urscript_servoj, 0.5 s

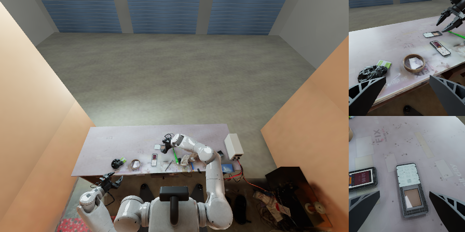R joints -2 -83 -41 -57 89 12 25, 531 92 56, 17 60 -78, 96 -28 0, 80. L joints 122 -79 -153 -120 1 29 -83, 255 420 146, 76 -30 -58, -37 -93 0, 80. Camera -43 8 1246, 62 -1 -78, 0 -100 1
servoj([-0.0376, -1.4476, -0.7132, -0.9930, 1.5505, 0.2160, 0.4423]) # right
rq_move(0) # right
servoj([2.1328, -1.3793, -2.6773, -2.0863, 0.0199, 0.4989, -1.4412]) # left
rq_move(0) # left

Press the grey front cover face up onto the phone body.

servoj([-0.0507, -1.4756, -0.7180, -0.9153, 1.5338, 0.2097, 0.5006]) # right
